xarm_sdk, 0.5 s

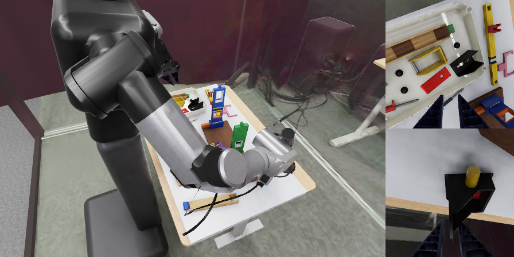R 504 -255 66, 45 19 -87, -39 92 0, 21. L 258 290 172, 38 2 -92, 87 -34 35, 21. Camera -19 -605 821, 26 64 -72, 92 -38 0
right.set_servo_cartesian([503.8, -254.7, 66.3, 179.8, 29.5, -157.3])
right.set_gripper_position(173)
left.set_servo_cartesian([258.0, 290.3, 172.2, 159.1, -8.6, 72.2])
left.set_gripper_position(170)

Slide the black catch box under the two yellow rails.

right.set_servo_cartesian([509.5, -251.7, 55.5, 179.8, 29.6, -157.1])
right.set_gripper_position(170)
left.set_servo_cartesian([258.0, 290.4, 172.2, 159.1, -8.6, 72.2])
left.set_gripper_position(168)
